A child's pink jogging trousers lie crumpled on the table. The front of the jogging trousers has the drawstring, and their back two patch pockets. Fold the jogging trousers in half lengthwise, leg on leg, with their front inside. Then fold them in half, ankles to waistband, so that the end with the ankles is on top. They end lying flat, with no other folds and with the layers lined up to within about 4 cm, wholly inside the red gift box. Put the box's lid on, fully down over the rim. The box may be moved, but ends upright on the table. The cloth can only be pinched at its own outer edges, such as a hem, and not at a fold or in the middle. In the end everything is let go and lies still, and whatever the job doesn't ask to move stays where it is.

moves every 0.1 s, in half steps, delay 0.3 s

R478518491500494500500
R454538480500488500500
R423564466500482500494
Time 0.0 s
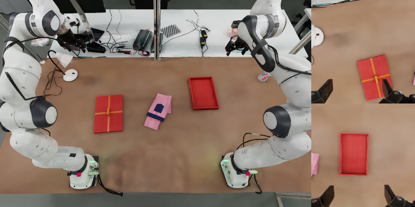C563 R617692428500600503599500510088e631648310 L380693437506599508599495486087e371650316

R410574460500478500494
R405580457500476500491
R406580460500478500500
R409580459500478500492
R406578460500476500500
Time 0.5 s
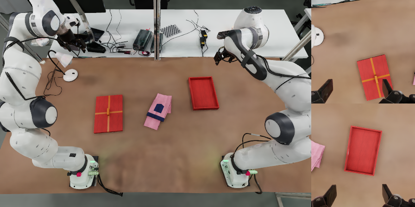C563 R600706421500600502597500526081e629647305 L380693437506599508599495486087e371650316

R406578460500476500493
R406578460500478500500
R405580462500478500492
R405580462502476501500
R407578462502476501492
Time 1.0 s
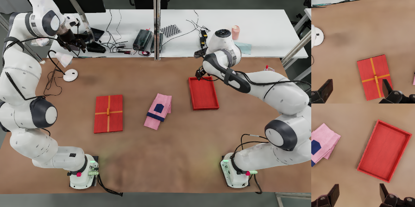C563 R574727410500600501588499547071e626647302 L380693437506599508599495486087e371650316

R409578462500478500500
R407578462498476499493
R406578464500476500500
R405578466500478500493
R406578464500478500500
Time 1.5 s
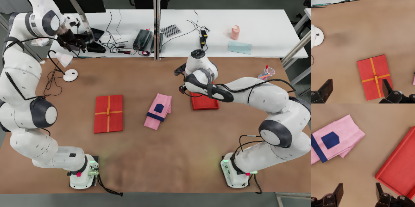C563 R548749399500600500575500566060e620649307 L380693437506599508599495486087e371650316

R403576465500476500493
R403576465500476500500
R403576465500478500492
R403578465500478500500
R408572468500478500493
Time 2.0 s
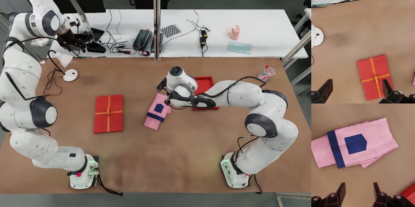C563 R525768389499600499560501580053e610655318 L380693437506599508599495486087e371650316

R415568469500480500500
R436548480500486500500
R455534488502490501500
R480510499
R496502500
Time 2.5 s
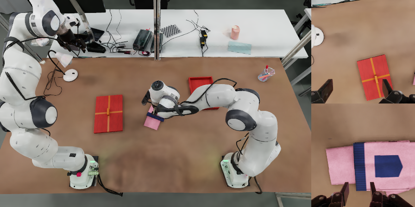C563 R499790378500600498540502591041e595668329 L380693437506599508599495486087e371650316

hold
hold
hold
hold
R496526503
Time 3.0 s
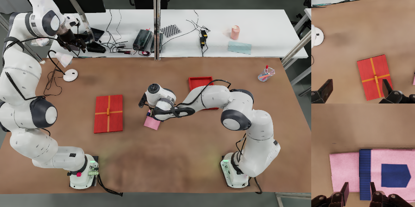C563 R495793377499600499537501593041e591673331 L380693437506599508599495486087e371650316

R492554507501502498500
R485576510
R484572514500502500500
R490544511
R495526506
R496516500
R497516501
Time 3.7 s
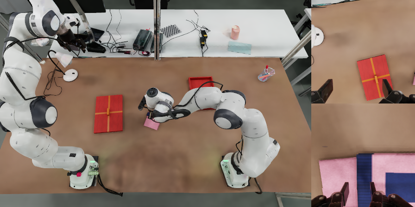C563 R493807378500600499539501592041e586680334 L380693437506599508599495486087e371650316

R498512504500502500460
R498504504500502500460
R497500501500500500462
R498500499500500500471
R500500500500500500480
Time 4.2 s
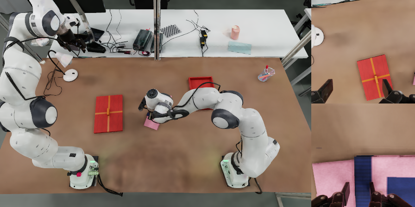C563 R493811379500600499539501592034e585683335 L380693437506599508599495486087e371650316

R499500502500500500488
R499500502500500500488
R500500500500500500488
hold
hold
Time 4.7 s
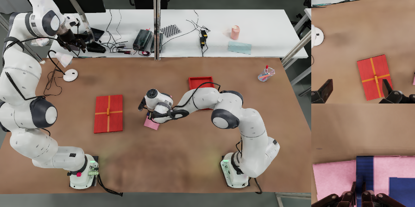C563 R492811379500600499539501592012e585682335 L380693437506599508599495486087e371650316

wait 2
R503482508
R506464514
R511444522
R511440522
R510454516
R506468510
R503486504
R500496500
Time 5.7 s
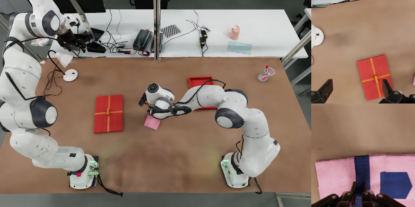C563 R494800384500600499539501592012e588678334 L380693437506599508599495486087e371650316

hold
hold
hold
hold
R501474494
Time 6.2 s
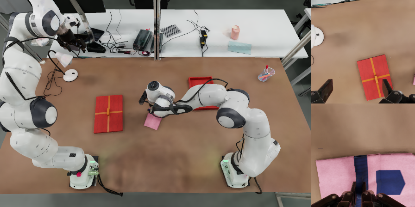C563 R495798384500600499539501592012e590676333 L380693437506599508599495486087e371650316

R501448489
R505394473
R504362462
R507344452500498500490
R509348448498496499490
R510366447
R510376447498498499490
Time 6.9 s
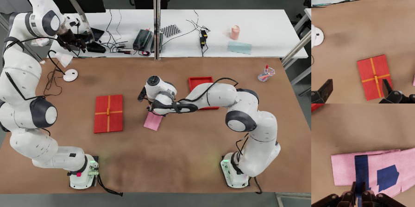C563 R494773379499600499539501592012e595667326 L380693437506599508599495486087e371650316

R512396447500496500490
R513410448
R516424452500498500490
R518430453500496500490
R519434456
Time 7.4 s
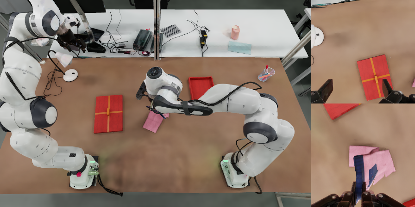C563 R496739365499600499536501593012e604655312 L380693437506599508599495486087e371650316

R518438457499498497490
R517446459499496497490
R515448458
R518450457500498500490
R519452456500496500490
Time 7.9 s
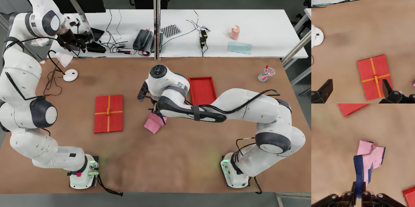C563 R501721352500600499533501595012e610650303 L380693437506599508599495486087e371650316

R517456455
R517458455500498500490
R516454452500498500490
R515454449500496500490
R514454447
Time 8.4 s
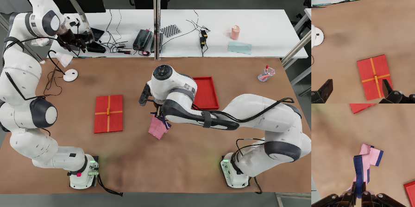C563 R504708341500600499529501596012e615648295 L380693437506599508599495486087e371650316

R513454446497498501490
R508454437496498503490
R506454429496498500490
R502456415496498500490
R495456410
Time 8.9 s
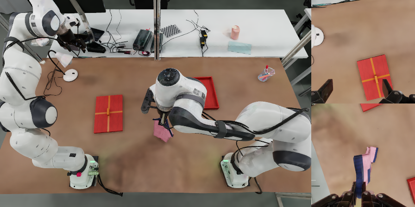C563 R508696326499600498526502597012e619646289 L380693437506599508599495486087e371650316

R493456410495500502490
R493456410
R492456428493500501490
R491460439493498501490
R491462452493500501490
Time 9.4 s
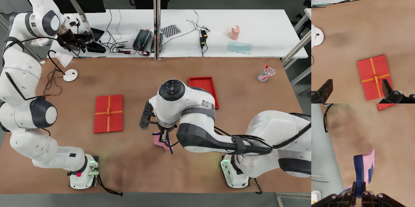C563 R507685303498600494524506597012e620646285 L380693437506599508599495486087e371650316

R491462452495502502490
R492460455495500502490
R490462459493500501490
R488468458491502500490
R487470452493502501490
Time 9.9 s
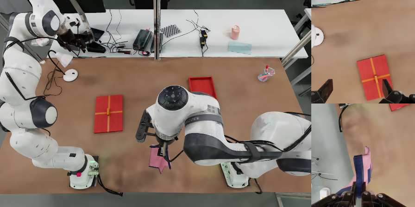C563 R505674288497599488523512597012e617647286 L380693437506599508599495486087e371650316

R484478424495500502490
R478486400496500500490
R473508396496502500490
R471520408495502502490
R483558446495502502490
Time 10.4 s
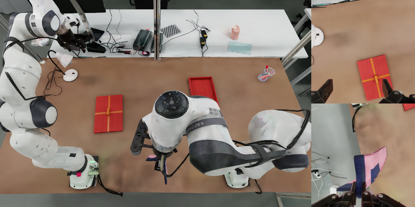C563 R501667271496598481522519596012e611648289 L380693437506599508599495486087e371650316

R493588474495502502490
R500624509495502502490
R503636520495500504490
R511650544495500504490
R516656569494502503490
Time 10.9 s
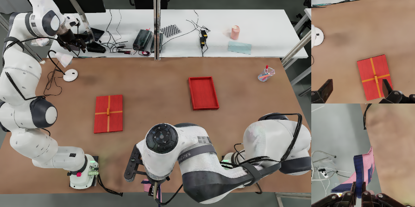C563 R497678255496597477523524594012e611648287 L380693437506599508599495486087e371650316

R527642616494502503490
R535624649494500503490
R546594684494500503490
R548580697494500503490
R547558703492500503490
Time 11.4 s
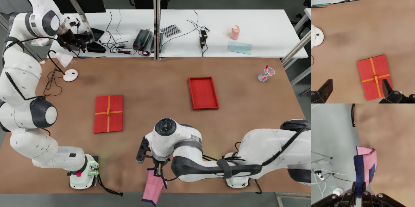C563 R502720275494596472522529593012e624646280 L380693437506599508599495486087e371650316

R546548700492500503490
R540542686493500501490
R539542667493498501490
R532556646490498502490
R532568641487500502490
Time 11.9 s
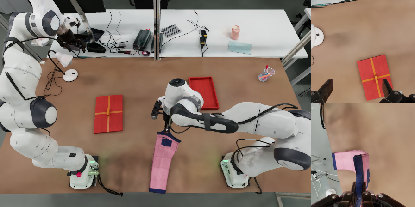C563 R515738329491593465522536591012e621647292 L380693437506599508599495486087e371650316

R531578631486498502490
R526578627485498503490
R525578617482500504490
R527580616480500503490
R523580602480498503490
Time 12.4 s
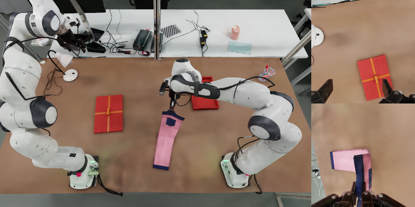C563 R524756367489588455521547586012e612655317 L380693437506599508599495486087e371650316

R516578594480498503490
R513574574482498504490
R512570563483498502490
R510564541486500502490
R505560530488498501490
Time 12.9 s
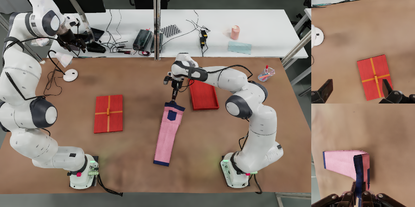C563 R530779394485578440518562576012e606677345 L380693437506599508599495486087e371650316

R503548520493498501490
R502540514496500500490
R501524507
R501516503
R501506503
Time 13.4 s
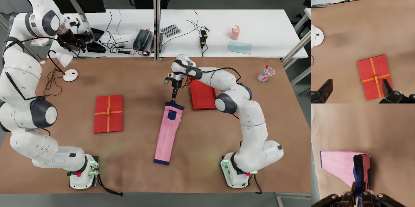C563 R532795403483570431516571568012e603699358 L380693437506599508599495486087e371650316

R502504501
hold
hold
hold
hold
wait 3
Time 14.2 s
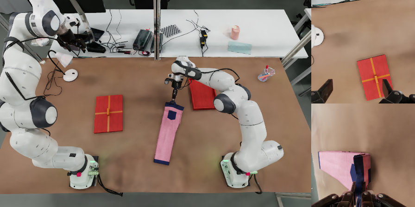C563 R532798403483570431517571568012e603701359 L380693437506599508599495486087e371650315

hold
R499500502500500500514 L507524486500498500500
R499500502500500500511 L512546472497496501500
R501492507500500500523 L522580453497494501493
R502486510498500499515 L525596443499492502493
R503464515500500500512 L526608437499492502490
R506448519502500501506 L526606437499492502495
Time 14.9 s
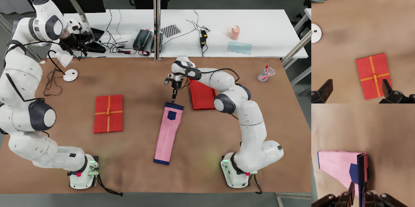C563 R533798403483570431517571568021e603701358 L382700433506600506599495488086e371649311

R495462475508500497500 L525602439499492502492
R494488461508498497500 L516558465501496503495
R484508424513498498500 L514558464501494503500
R480506404517500498500 L518578453497492501495
R477502375522502496500 L530614434497492501495
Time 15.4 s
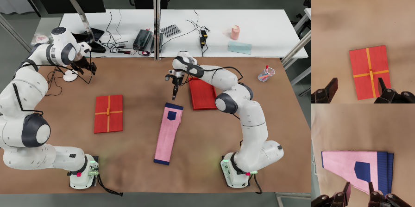C563 R533789404484573433517569571035e604695355 L389726418504600505600496494072e372645297

R471504365523502494500 L531608437499492502492
R471508374522502496500 L527598440499492502495
R474510381522500498500 L527602440499492502492
R475506379522500496500 L527604440499492502495
R473504375521502495500 L527594444499492502493
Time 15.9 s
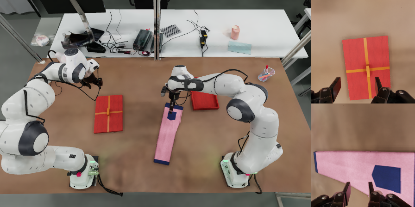C563 R526791375488584447519554582035e604669336 L395749404502600502600498501062e373645291

R472506377522502496500 L526586450499492502500
R475506379522500496500 L519566465500494500500
R475506379523500494500 L513546475
R474506378523502494500 L505518491
R474506382522502496500 L502504496
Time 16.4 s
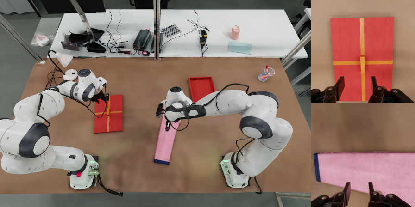C563 R519792343492593465521536591035e604657316 L402774389500600500600500508052e374645291

R475506383522500496500
R475504383522500493500
R474504389522502493505
R474506398521502495505
R478506430515500497500
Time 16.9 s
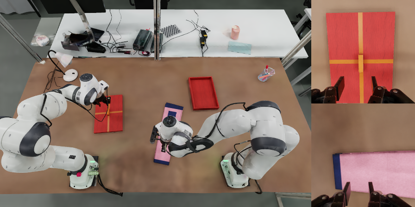C563 R512793310496599485522515596035e603653301 L403778387500600501600500509052e374645293

R485506451510500498500
R492502485
R497502496
hold
hold
